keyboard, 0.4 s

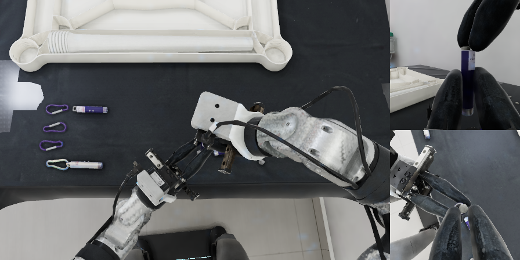R 40 552 137, -54 82 17, 30 0 95, 7. L 28 587 132, 70 -35 63, 66 -1 -75, 12. Camera 719, 3 96 26, 100 -3 0

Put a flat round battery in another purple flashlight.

R> d2 f1 w2 z15 L> x12
